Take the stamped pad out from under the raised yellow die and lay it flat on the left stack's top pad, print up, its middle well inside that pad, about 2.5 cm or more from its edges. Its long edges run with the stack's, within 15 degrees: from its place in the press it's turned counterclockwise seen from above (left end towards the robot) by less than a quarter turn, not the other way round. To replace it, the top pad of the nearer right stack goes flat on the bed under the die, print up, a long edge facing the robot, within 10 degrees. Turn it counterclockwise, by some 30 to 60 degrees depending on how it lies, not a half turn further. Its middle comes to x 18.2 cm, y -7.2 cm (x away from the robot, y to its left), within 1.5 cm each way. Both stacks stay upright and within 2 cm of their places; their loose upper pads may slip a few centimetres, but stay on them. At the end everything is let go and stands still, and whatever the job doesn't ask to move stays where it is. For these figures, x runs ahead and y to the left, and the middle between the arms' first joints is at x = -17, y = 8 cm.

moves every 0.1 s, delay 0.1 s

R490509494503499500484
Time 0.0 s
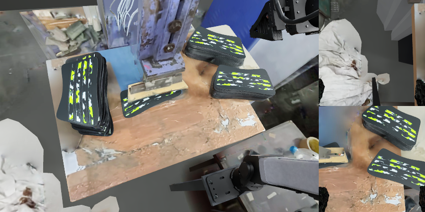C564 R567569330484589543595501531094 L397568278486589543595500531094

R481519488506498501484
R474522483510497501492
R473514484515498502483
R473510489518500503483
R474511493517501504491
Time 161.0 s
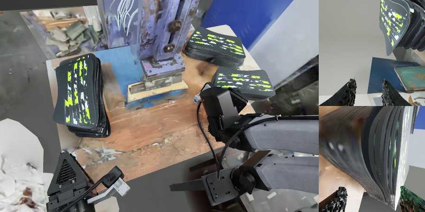C564 R579633325550544574523410538056 L466608268461510592508599492029

L497495499498500506500
L497495500498500506500
L497495500499500506500
L498495500499500506500
L498495500499500506500
L497495500499500506500
L497495500499500506500
L497495500499500506500
R500501504 L497495500499500506500
R500501509 L497495500499500506500
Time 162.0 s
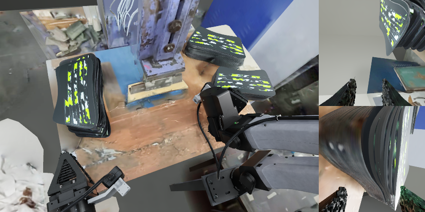C564 R579633325550544574523410538056 L466608268461511592508599492029

R500504510 L497495499499500506500
R499508510 L497495500499500506500
R497510508 L497495499499500506500
R496511506 L497494499498500506500
R496508505 L497494499498500506500
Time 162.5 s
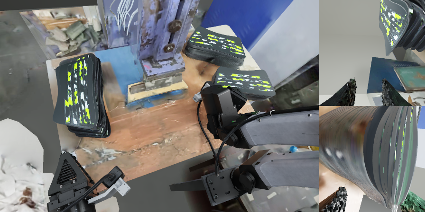C564 R579635327552543574522410538056 L466609268461510591508599492029

R497507503 L497494500498500507500
R498507498 L497494500498500506500
R498506494 L497494499498500506500
R499506491 L497494499499500506500
R500506488 L497494499499500505500
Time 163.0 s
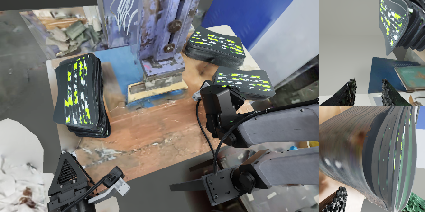C564 R579635328551543575523410536056 L466609268461510592507599492029

R500506489 L497494499499500505500
R501506491 L497494499499500505500
R502505493 L497494500499500505500
R502502494 L497494500499500505500
R502499494497501499500 L497494499499500505500
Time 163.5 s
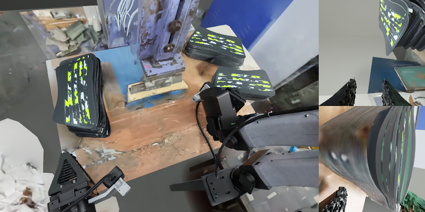C564 R578635326550543575523410536056 L466609268461510592507599492029

R501497495 L497494499499500505500
R500495496 L497494499499500505500
R500496497 L497494499499500505500
R499497499 L497494500499500505500
R498498501 L497494500499500505500
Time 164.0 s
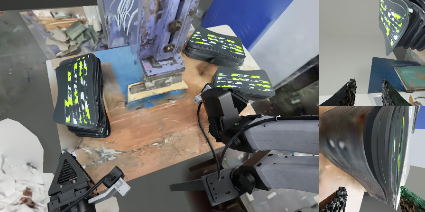C564 R579634325551544574523410538056 L466609268461510592507599492029

R498498501 L497495499499500505500
R497498502 L497495499499500505500
R497497502 L497495500499500506500
R498497502 L497495500499500506500
R499499501 L497495499499500506500
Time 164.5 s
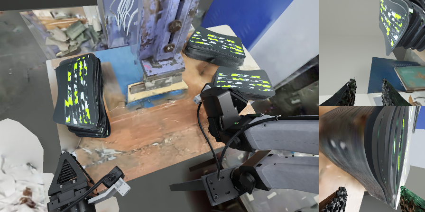C564 R579634325550545574523411539056 L466608268461511591508599492029

L497495499499500506500
L497495500499500506500
L497495500498500507500
L497495499498500507500
L497495499498500507500
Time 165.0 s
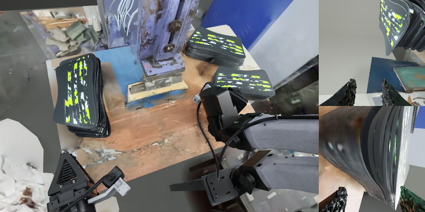C564 R579633325551544574523410538056 L466608268461511591509599492029

R501500505 L497495499498500507500
R501500509 L497495500498500507500
R500500511 L497495500498500507500
R499502510 L497495500499500507500
R498504508 L497495499499500506500
R498506506 L497495499499500506500
R499508505 L497495499499500506500
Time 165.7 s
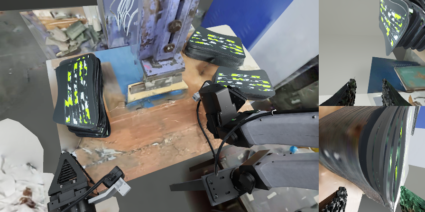C564 R579634327552544573522410538056 L466608268461511591508599492029

R499509504 L497495500499500506500
R500510503 L497495499499500506500
R500508502 L497495499499500506500
R501507500 L497495500499500506500
R501507498498498501500 L497495500499500507500
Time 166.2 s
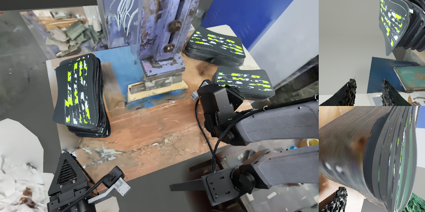C564 R578635328552542574523409536056 L466608268461511591509599492029

R501507498498498501500 L497495499498501507500
R502507498498498501500 L497495499498501507500
R502508498497498501500 L497495500498501507500
R501507498497498501500 L497495499498500507500
R501507498497498501500 L497495499499500506500
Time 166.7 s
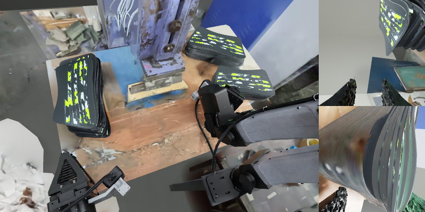C564 R578635328552542575522409536056 L466608268461511591508599492029

R501507498497499501500 L497495499499500506500
R501506497 L497495499499500506500
R501506497 L497495500499500506500
R501506497 L496495500499500506500
R502506497 L497495499499500506500
R502506497 L497495499499500506500
R502506497 L496495500499500506500
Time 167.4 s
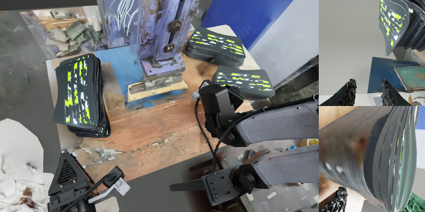C564 R578635328551542575522409536056 L466608268461511591508599492029

R502506497 L496495500499500506500
R501506497 L497495499499500506500
R502506497 L497495499499500507500
R501505495 L497495499498500507500
R501505493 L496495500498501508500
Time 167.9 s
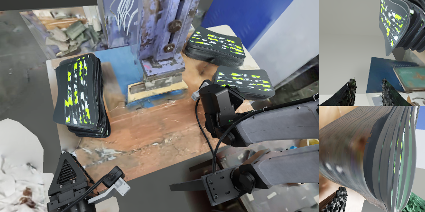C564 R578635328551542575522409536056 L466608268461511591510599493029

R501505491 L497495499498501508500
R501505489 L497495499498501508500
R501504488 L496495500498500507500
R502504486 L496495500498500507500
R502504487497499499500 L497495499499500506500
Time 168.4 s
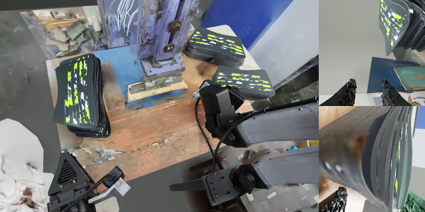C564 R578635328551543575525410535056 L466608268461511591507599492029

R502504489497499498500 L497495499499500505500
R501501490497499498500 L497495499499500505500
R501498490497499498500 L497495500499500505500
R501494490497500498500 L497495499499500505500
R501490492497500498500 L497495499499500505500
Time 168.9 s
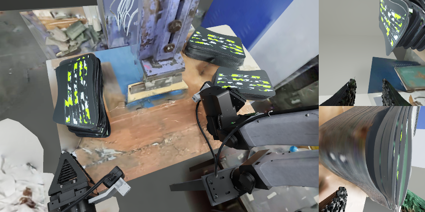C564 R579635326550544574524410537056 L466608268461511591507599492029

R500491495 L497495499499500505500
R498492498 L497495500499500505500
R497493500 L497495500499500505500
R496492502 L497495499499500505500
R496491503503500501500 L497495499499500505500
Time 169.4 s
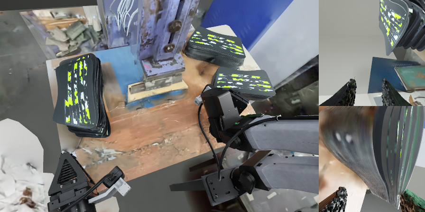C564 R580635324551546573522411541056 L466608268461511591507599492029

R495491503503500501500 L497495500499500505500
R496492503503500501500 L497495500499500505500
R497493503503500500500 L497495499499500505500
R499495502 L497495499499500505500
R500496501 L497495500499500505500
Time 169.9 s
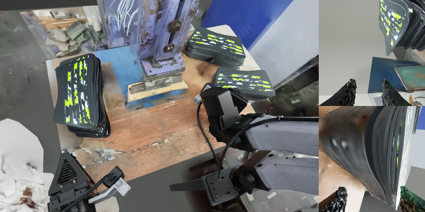C564 R578634324550546574523411540056 L466608268461511591507599492029

R501497501 L497495500499500505500
R502497500 L497495499499500505500
R502498500 L497495499499500505500
L497495500499500505500
L497495500499500505500
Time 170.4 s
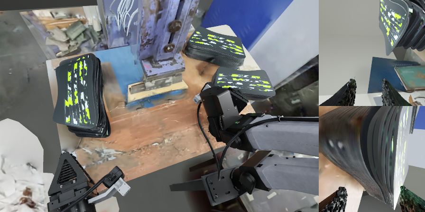C564 R579633325551545574523411539056 L466608268461511591507599492029

L497495500499500505500
L497495499499500506500
L497495500499500506500
L497495500499500506500
R501499505499498497500 L497495500499500506500
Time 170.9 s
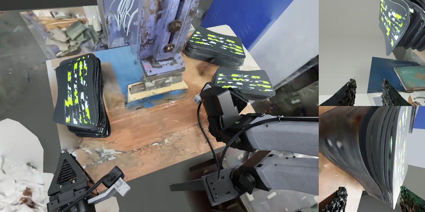C564 R579633325551544574522410539056 L466608268461511591508599492029

R502499510498497493500 L498495499499501506500
R502500511498496491500 L498495499499501506500
R503503509496495489500 L497495499499500506500
R502505506497496492500 L498495500499500506500
R503508502498498495500 L498495500499500506500
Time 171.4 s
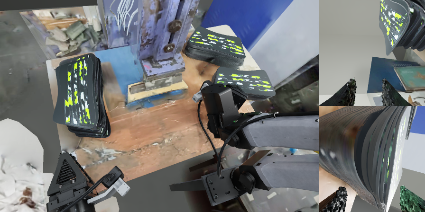C564 R578632328551541576513409540056 L466608268461511591509599492029

R504512499498499496500 L498495500498500507500
R505514497498500497500 L498495500498501507500
R505514496 L498495500498500507500
R504513495 L498495500498500507500
R504510495 L498495500499500506500
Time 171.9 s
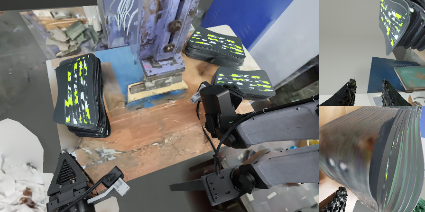C564 R578635329551540576511409541056 L466608268461511591508599492029

R504508495 L498495499499501506500
R505508495 L498495499499501506500
R505508495 L498495500499500506500
R504508495 L498495500499500506500
R504508495497500499500 L498495500499500506500
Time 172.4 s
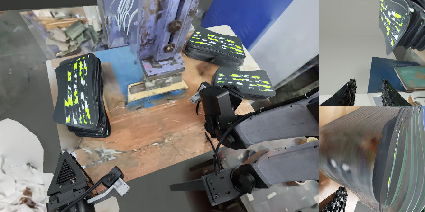C564 R578635329551539576511409539056 L466608268461511591508599492029

R504508495497500499500 L498495499499500506500
R503507495496499499500 L498495499499500506500
R503507495496499499500 L498495500499500506500
R503507495496499498500 L498495500499500506500
R503507495496499498500 L498495500499500506500
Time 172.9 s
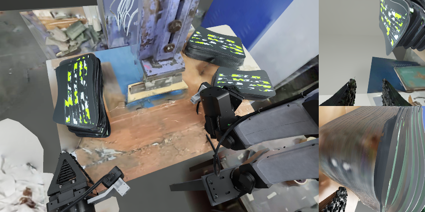C564 R578635329551538577512408538056 L466608268461511591508599492029

R502506496496499498500 L498495499499500506500
R502506496496500498500 L498495500499500506500
R502506496496500499500 L498495500498500507500
R502505497496500499500 L498495500498500507500
R502505497496500499500 L498495499498501507500
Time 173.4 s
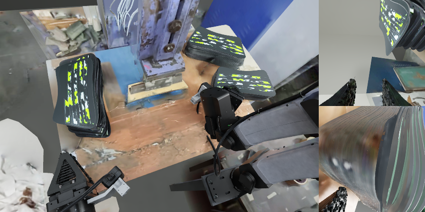C564 R579635329551538577511408538056 L466608268461511591509599492029

R502505497497500499500 L498495499498501507500
R502504497497500499500 L497495499498500507500
R502504497497500499500 L497495500499500506500
R502504497497500499500 L497495500499500506500
R502504497497500499500 L497495499499500506500
R502504497 L497495499499500506500
R502504497 L497495499499500506500
R502504497 L497495500499500506500
R502503497 L497495500499500506500
R502504497 L497495499499500506500
R502504497 L497495499499500506500
R502504497 L497494499499500506500
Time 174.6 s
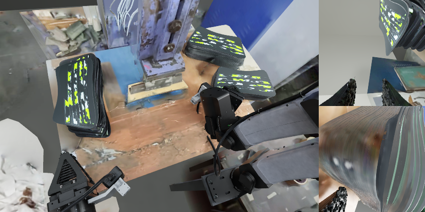C564 R579635329551538577511408538056 L466609268461510591508599492029

R502503497 L497494499498500506500
R502503497 L497494499498500506500
R502503495 L497494499498500506500
R502504494 L497494499498500506500
R502503492 L497494499498500506500
R501503491 L497494499498500506500
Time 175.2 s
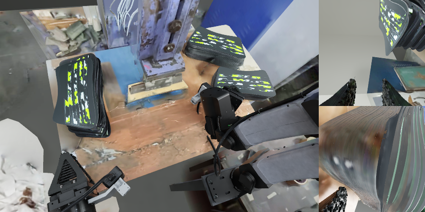C564 R579635328551539577511408539056 L466609268461510591507599492029

R501504489 L497494499499500505500
R500504489 L497494499499500505500
R501504490 L497494500499500505500
R500503492 L497494500499500505500
R500503494 L497494499499500505500
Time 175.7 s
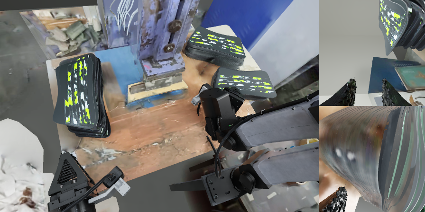C564 R579635327552539576512409539056 L466609268461510591506599491029

R499503494 L497494499499500504500
R500504494 L497494500499500505500
R500503494 L497494500499500505500
R500503494 L497495500499500505500
R499503495 L497495499499500505500
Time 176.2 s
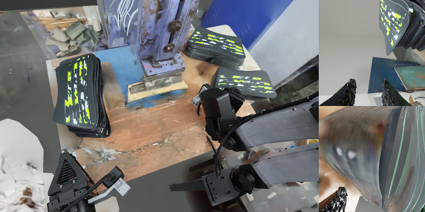C564 R579635327552539576512409539056 L466608268461511592508599492029

R499503495 L497495499499500505500
R499503494 L497495500499500505500
R500503494 L497495500499500505500
R500503494 L497495499499500505500
R499503494 L497496499499500506500
R499503495 L497496500499500506500
R499503495 L497496500499500506500
R500503494 L497496499499500506500
R500502495 L497496499499500506500
R500501495 L497496500499500506500
R499501495 L497496500499500506500
R498502493 L497496499499500506500
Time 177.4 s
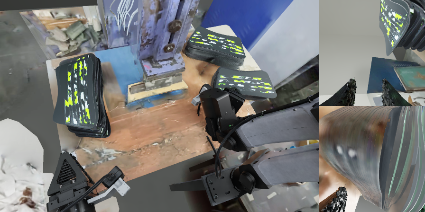C564 R579635327552540576512409540056 L466608268461511592508599492029

R498502493 L497496499499500506500
R499502492 L497496500498500507500
R499502493 L497496500498500508500
R498502494 L497496499498500508500
R498501495 L497496499498500507500
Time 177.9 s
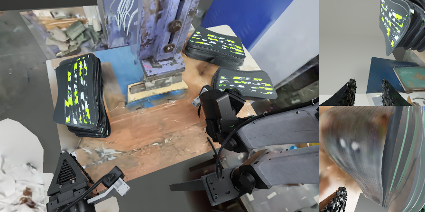C564 R580635326553540575511409540056 L466608268461511592509599492029

R498502496 L497496499498500507500
R498501496 L497496499498500507500
R497501497 L497496500498500507500
R498501499 L497496500498500507500
R498501500 L497496499499500506500
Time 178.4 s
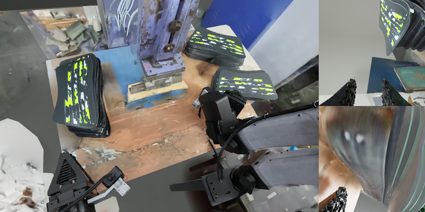C564 R580635324553539575510409540056 L466608268461511592508599492029

R498500501 L497496499499500506500
R498500501 L497496500499500505500
R498500501 L497495500499500505500
R498500501 L497495499499500505500
R498500501 L497495499499500505500
R498500501 L497495499499500505500
R498500501 L497495499499500505500
R498500502 L497495500499500505500
R498496502 L497495499499500505500
R498492502 L497495499499500505500
R499490497501499498491 L497495500499500505500
R500488494503499496491 L497495500499500505500
